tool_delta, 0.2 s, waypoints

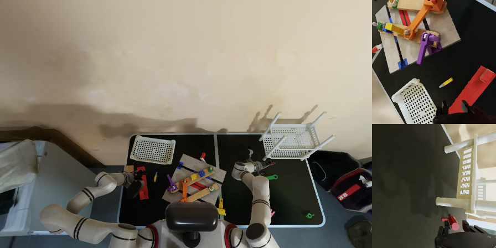R 538 1284 444, 77 57 29, 53 -82 20, 31. L -247 1177 334, 30 90 32, -63 44 -64, 33. Camera 1329, 0 87 50, 100 0 0

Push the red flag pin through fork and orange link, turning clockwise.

R501498506502501499501 L500500500500500500501
